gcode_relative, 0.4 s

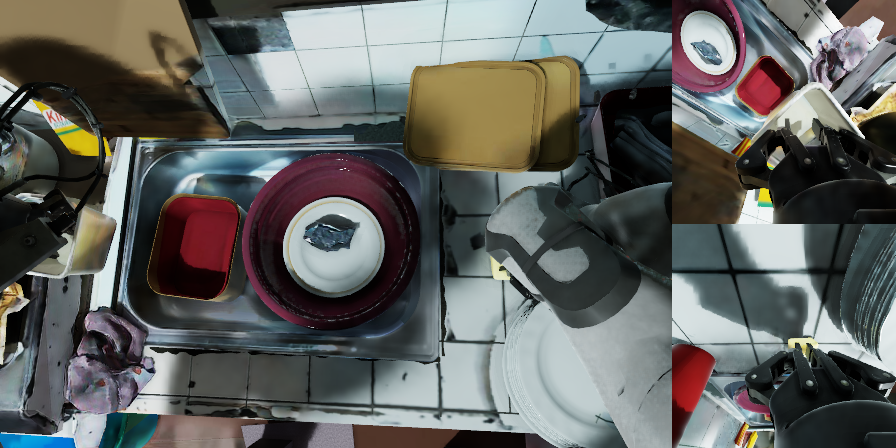R 483 -298 114, 1 32 -95, -100 2 0, 14. L 485 363 316, 2 4 -100, -62 79 2, 46. Camera 358 -130 916, 24 15 -96, 2 -99 -14

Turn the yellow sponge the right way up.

T1 G91 G1 X1.3 Y2.3 Z12.0 A0.0 B0.0 C0.0 S0.1
T2 G91 G1 X63.9 Y66.2 Z-2.5 A-0.1 B0.1 C3.0 S62.4
